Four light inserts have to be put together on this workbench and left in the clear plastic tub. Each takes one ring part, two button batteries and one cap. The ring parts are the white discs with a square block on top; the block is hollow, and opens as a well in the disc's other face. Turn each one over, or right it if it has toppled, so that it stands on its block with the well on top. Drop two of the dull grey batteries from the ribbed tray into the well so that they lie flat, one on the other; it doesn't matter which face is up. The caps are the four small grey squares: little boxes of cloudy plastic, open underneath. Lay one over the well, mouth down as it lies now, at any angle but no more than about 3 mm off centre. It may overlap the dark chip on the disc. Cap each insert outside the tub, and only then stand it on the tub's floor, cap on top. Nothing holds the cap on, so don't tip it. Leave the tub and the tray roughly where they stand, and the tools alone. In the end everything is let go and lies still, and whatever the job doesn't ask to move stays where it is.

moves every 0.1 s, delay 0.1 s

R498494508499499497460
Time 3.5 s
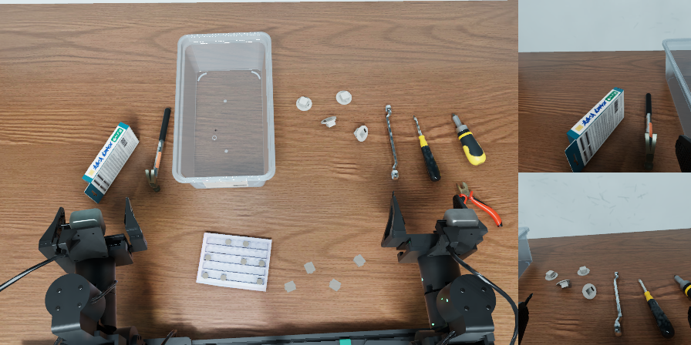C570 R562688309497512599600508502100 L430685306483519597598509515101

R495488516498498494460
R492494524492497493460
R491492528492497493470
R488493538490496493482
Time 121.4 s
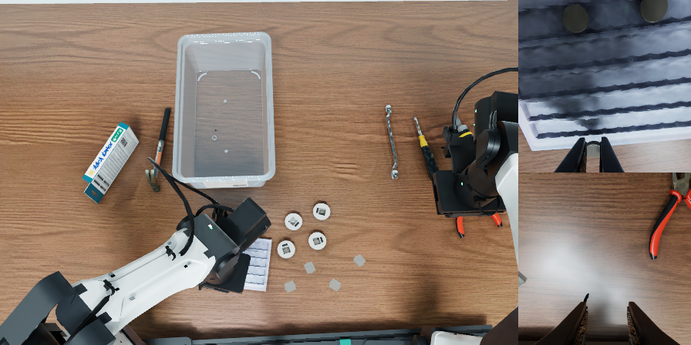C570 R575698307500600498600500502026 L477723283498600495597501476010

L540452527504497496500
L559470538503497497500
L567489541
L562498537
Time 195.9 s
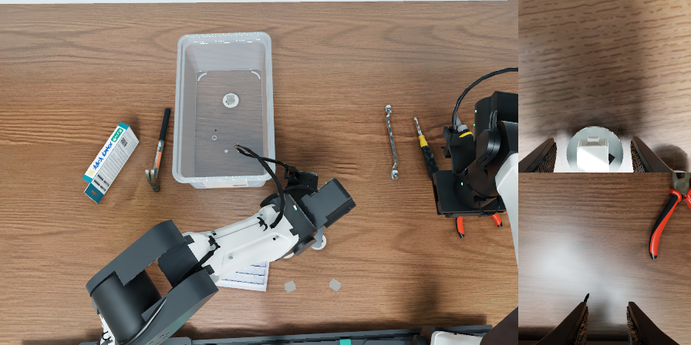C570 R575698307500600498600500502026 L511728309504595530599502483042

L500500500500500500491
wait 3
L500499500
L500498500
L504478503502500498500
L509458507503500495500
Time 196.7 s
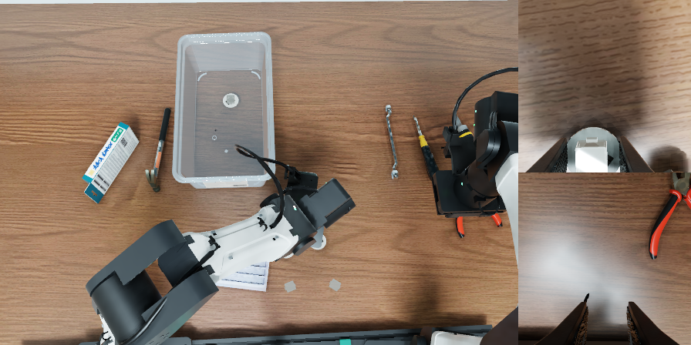C570 R575698307500600498600500502026 L511728309504595530599502483032

L510437508504500494500
L515418511506500491500
L513410511507500491500
L509413510506500492500
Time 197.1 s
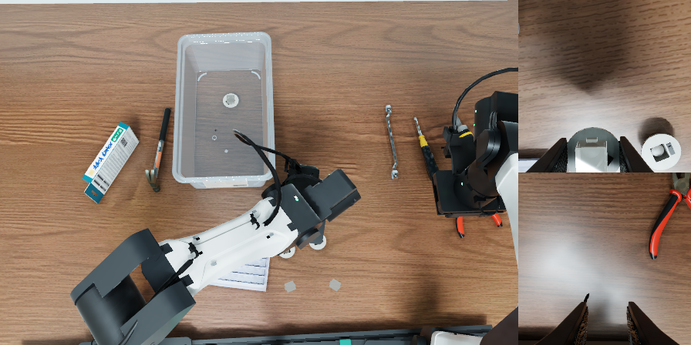C570 R575698307500600498600500502026 L510715308501596528599504483032

L502420515506499493500
L496424522506498493500
L485447539505497495500
L478468551504497496500
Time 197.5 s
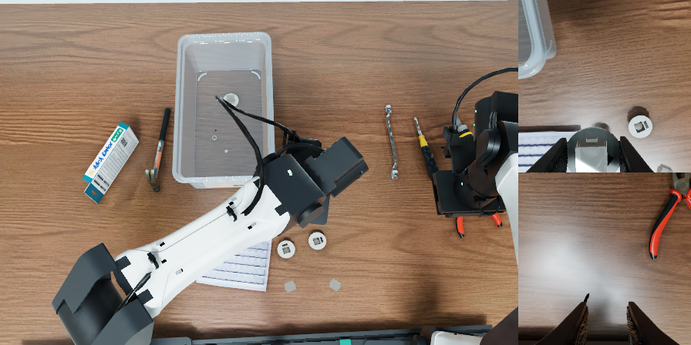C570 R575698307500600498600500502026 L509694312502595530599502486032

L472487558503498498500
L472499558502499499500
L475504556502500499500
L475502554502501499500
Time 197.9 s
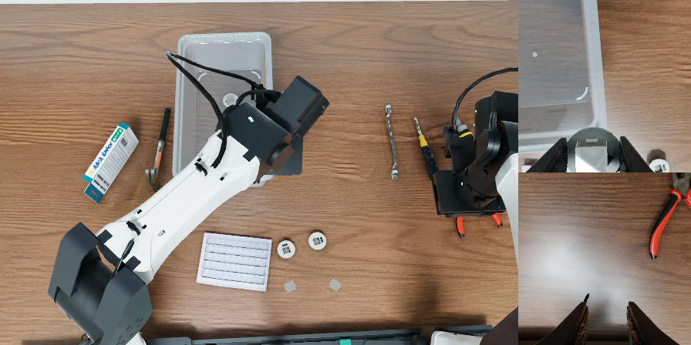C570 R575698307500600498600500502026 L499692331501595531600500495032

L476499553503501499500
L476499553503501499500
L476501554503500499500
L475504555503500499500
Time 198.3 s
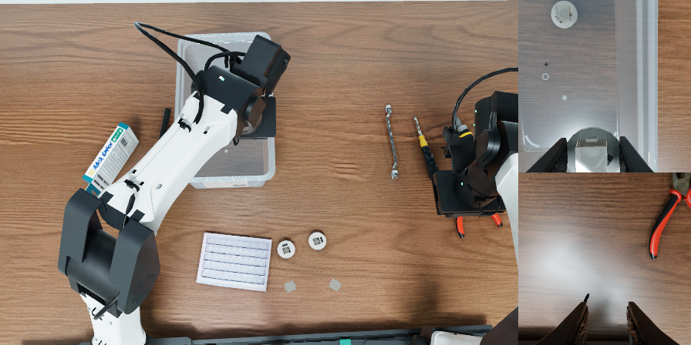C570 R575698307500600498600500502026 L489696348499595531600501499032

L477513551503500498500
L479521546503500498500
L486539527500501500500
L492552511498502501500
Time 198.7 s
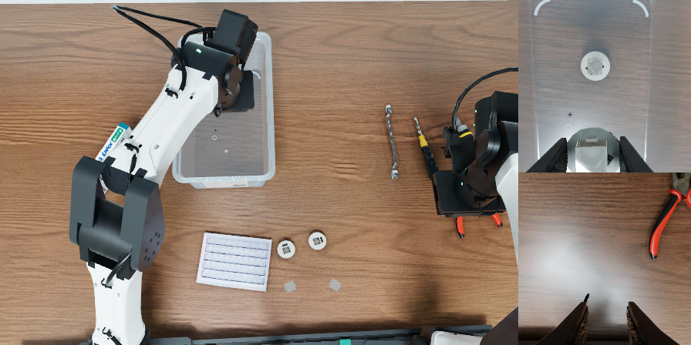C570 R575698307500600498600500502026 L480704364499595533600500503032

L497556499497503501500
L498557493496503501500
L499541495497502501500
L499526497
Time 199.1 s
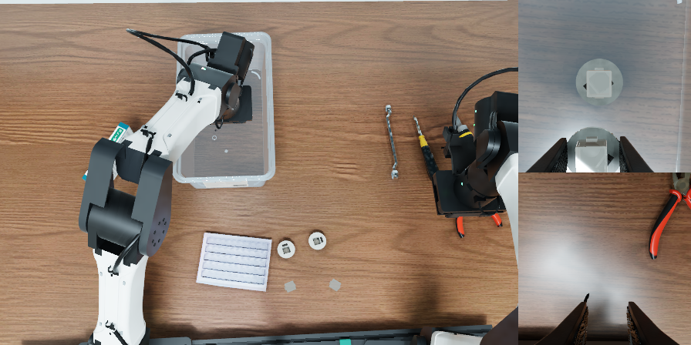C570 R575698307500600498600500502026 L479722365499595531600501502032

L499510500
L500503501
hold
hold
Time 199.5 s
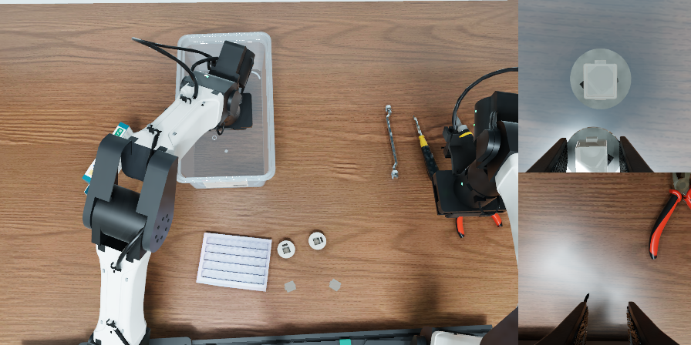C570 R575698307500600498600500502026 L479726364498595530600501502032

L501492504502501499518
L502483508504501498518
L503472509505501498510
L503462509505501498500
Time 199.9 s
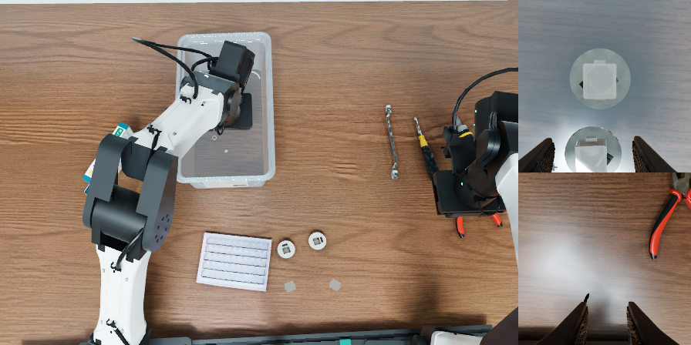C570 R575698307500600498600500502026 L479726364499595530600501502049

L503447510506501498500
L504435512508501497500
L505415510509502497500
L507400508509502496500
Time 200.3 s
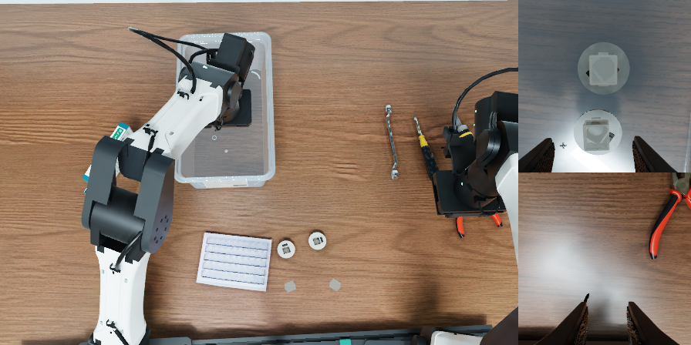C570 R575698307500600498600500502026 L479720363497596526600503501049

L513395501510508496500
L519398492510514497500
L528431467505528499500
L540460447501541501500
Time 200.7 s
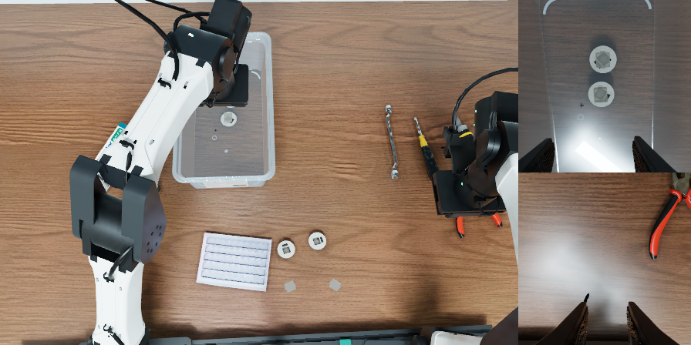C570 R575698307500600498600500502026 L480696361499596527600503495049

L547483433498551502500
L548495432498554503500
L546497435500555502500
L545495435501555500500
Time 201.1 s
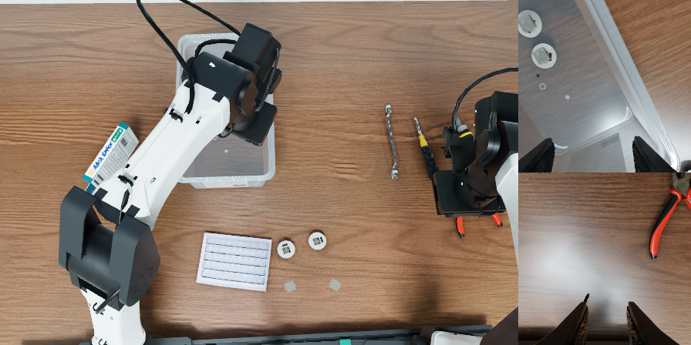C570 R575698307500600498600500502026 L492694341507598520586504450049

L544493435501554499500
L543492436501553498500
L543494436501552498500
L543495435501553497500
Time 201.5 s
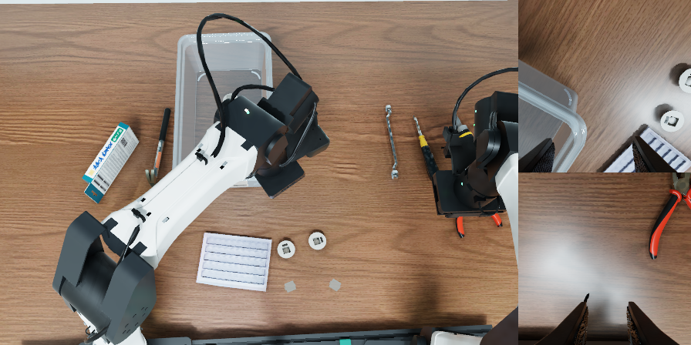C570 R575698307500600498600500502026 L505697320514599510548502412049

L543500433500553496500
L543504432498553496500
L542506432498553496500
L541507432498552495500
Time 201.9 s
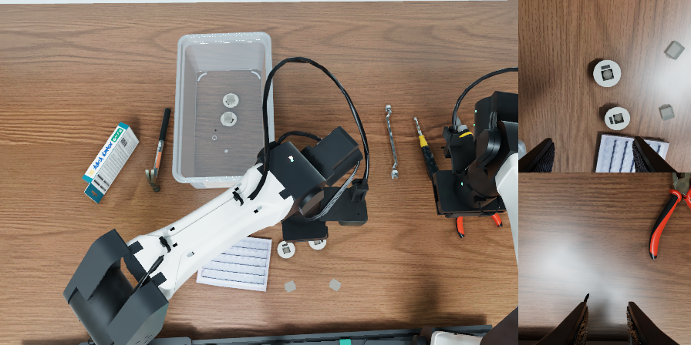C570 R575698307500600498600500502026 L518701299516599499496499400049

L535525440497546496500
L529542447497540497500
L515556466496524499500
L504561480496511500500
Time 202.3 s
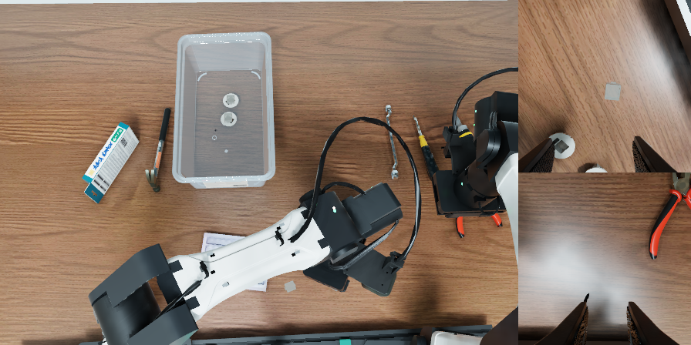C570 R575698307500600498600500502026 L529710282518598490453500412049

L499546489496504500500
L497531491497501501500
L501512493498503499500
L502503494499505498500
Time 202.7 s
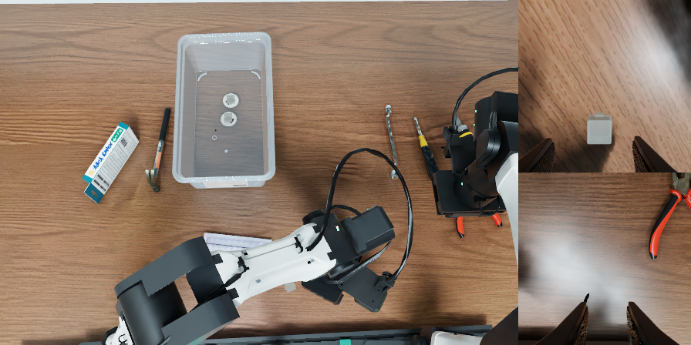C570 R575698307500600498600500502026 L529726280516598488449498414049

L502500494499505499500
L502499493498504499500
L502499496498503499500
L501499498498501499500
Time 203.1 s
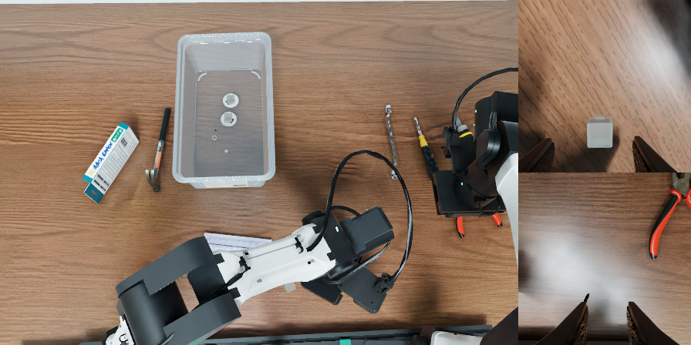C570 R575698307500600498600500502026 L529726280516598488447499415049

L501499498
L501498497
L501498497
L502498497
L502498497
L501498497
L502498497
L502498497
L501498497
L501498497
L502498497
L502498497
L502498497
L503504495497501498481
L504510494496501498481
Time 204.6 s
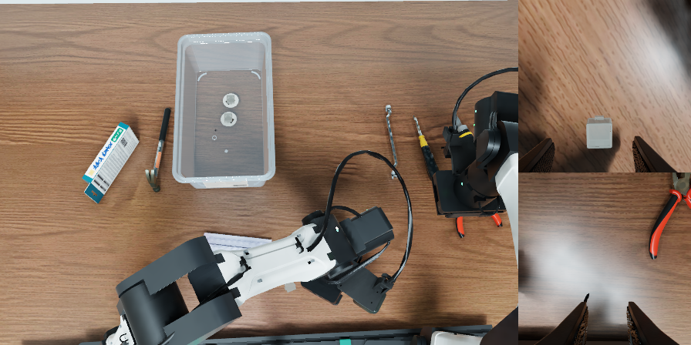C570 R575698307500600498600500502026 L529727279517598488447498415044

L502510494496500498490
L499506495496500500500
L500501496
L501499498
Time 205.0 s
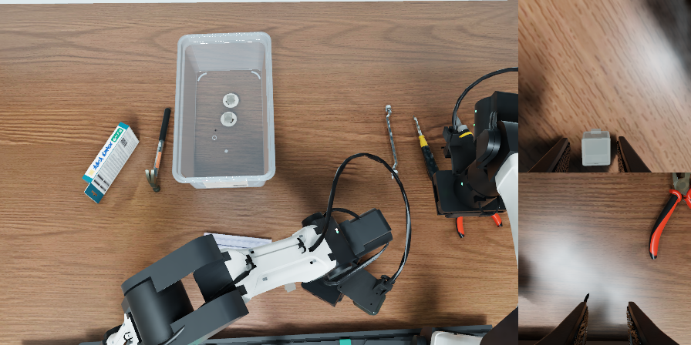C570 R575698307500600498600500502026 L529729279517597486446497416030

L501499498
L501499498
L501499498
L501499499
L501499499
L501499499
L501499499
L501498499
L501499499
hold
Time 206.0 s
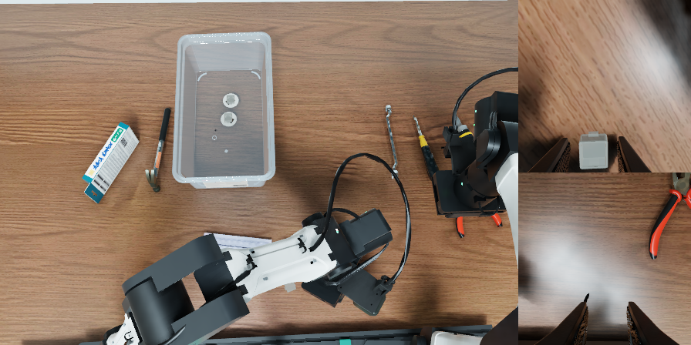C570 R575698307500600498600500502026 L529729278518597484446496416030

hold
hold
L501499500500500499482
L501499500500500499482
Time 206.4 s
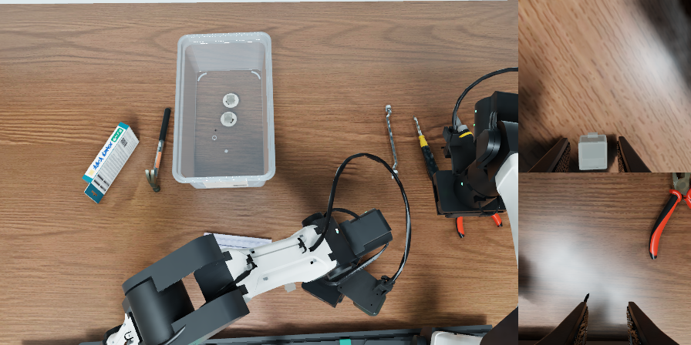C570 R575698307500600498600500502025 L529729278518597484446496416026

L500499500500500500491
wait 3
L500498501500500500506
L501497501
L505476506502494498500
L510456511503488497500
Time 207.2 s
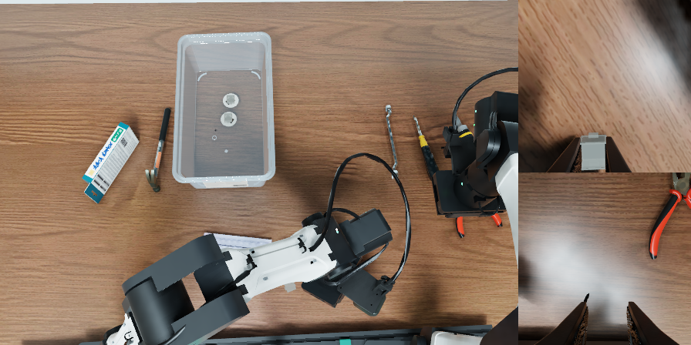C570 R575698307500600498600500502025 L529729278517597483446495416016

L511455519504472498500
L511459526506458499500
L504470529505447502500
L499477529504442504500
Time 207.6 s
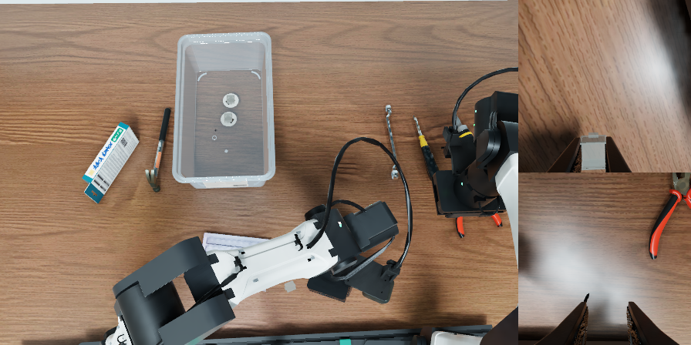C570 R575698307500600498600500502025 L530722280517598487469493405016

L498478529505440503500
L498477530507439501500
L498477530508439500500
L497476531508438499500
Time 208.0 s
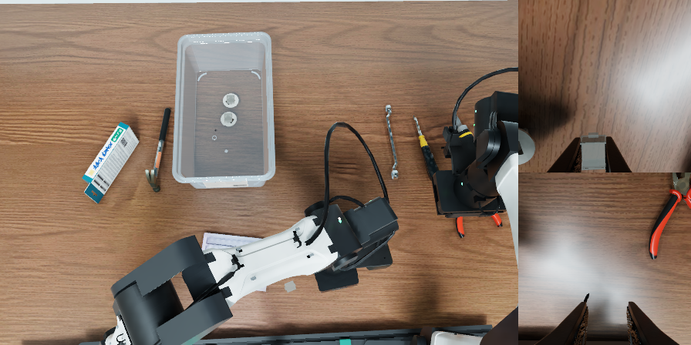C570 R575698307500600498600500502025 L527722285511599496524493403016

L497481531509438499500
L495488531510438499500
L494489530510438498500
L492490530511438497500
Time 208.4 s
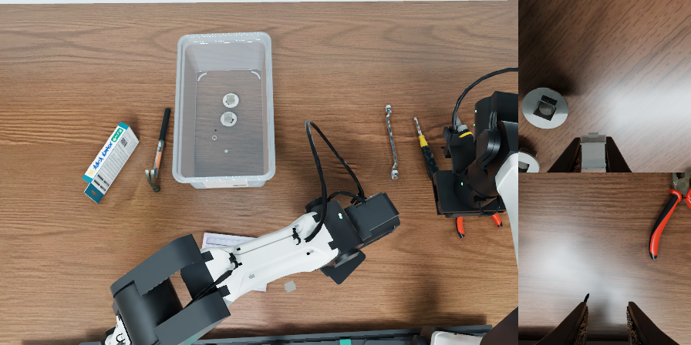C570 R575698307500600498600500502025 L526720291507600506573499432016

L494491530512441496500
L495493529512444495500
L497500525511458496500
L497507521510471497500
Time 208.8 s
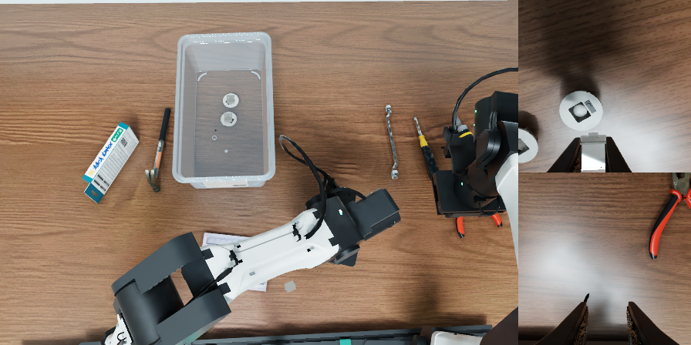C570 R575698307500600498600500502025 L524720297503599515598501479016

L501505517509483497500
L500502513507490499500
L491506506505493503500
L484511502503495505500
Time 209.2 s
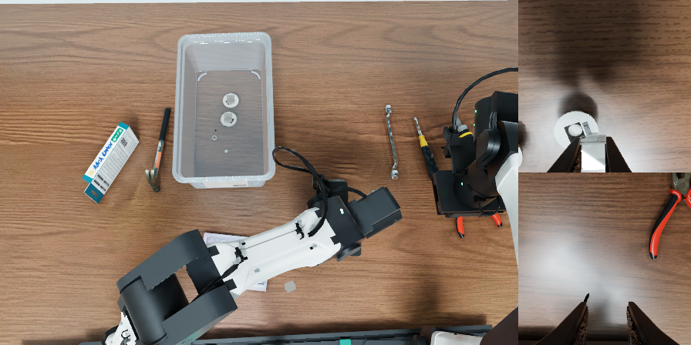C570 R575698307500600498600500502025 L525721300504598520600497496016

L486511500502499505500
L491507500502502504500
L496502503502502502500
L496502503503502502500
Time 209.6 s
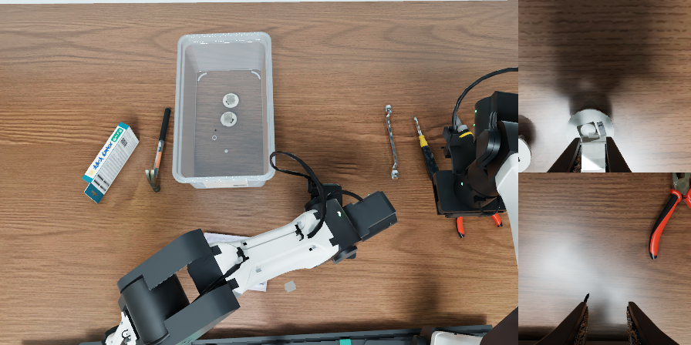C570 R575698307500600498600500502025 L523723299501598519600500497016

L496502503503501502500
L496502503503501502500
L496501503503501502500
L496501503503500502500
L496501503503500502500
L496501503503500502500
L496501503503500502500
L496501503503500502500
L497501504503500502500
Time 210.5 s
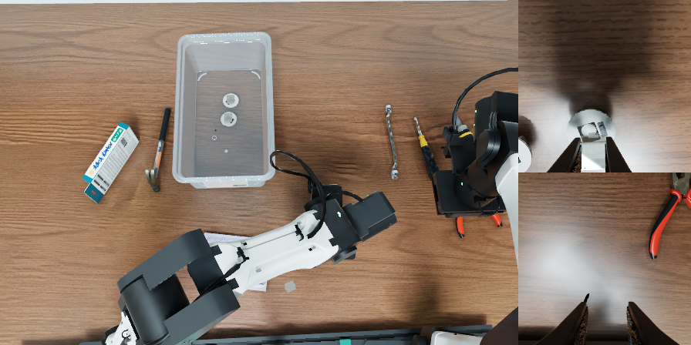C570 R575698307500600498600500502025 L522724299501598519600500496016

L498500503
L499500502
hold
hold
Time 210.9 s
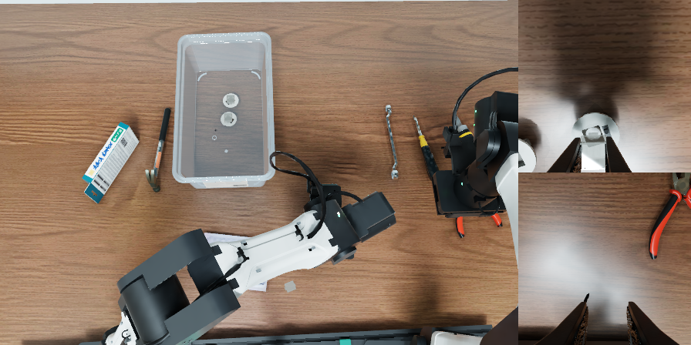C570 R575698307500600498600500502025 L522724299500598521600501496016

hold
hold
hold
hold
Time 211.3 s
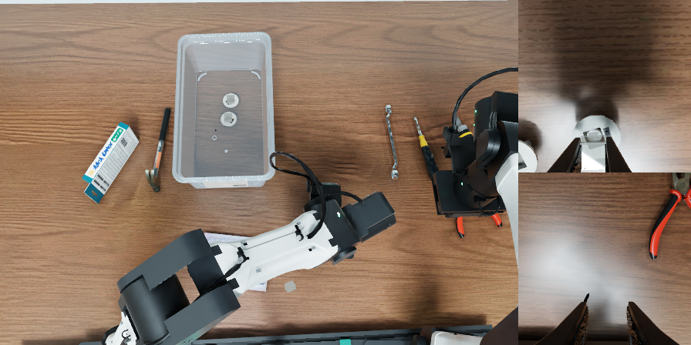C570 R575698307500600498600500502025 L522724300499598522600502496016

hold
hold
L501504500
L501507501
L501506500
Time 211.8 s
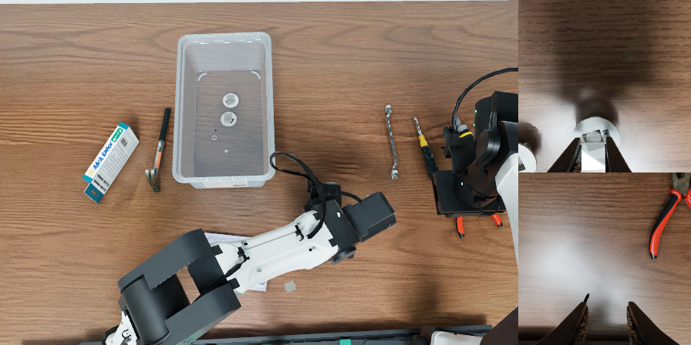C570 R575698307500600498600500502025 L522724300500598522600501496016

L500503499
hold
hold
hold
L500500500500500499532
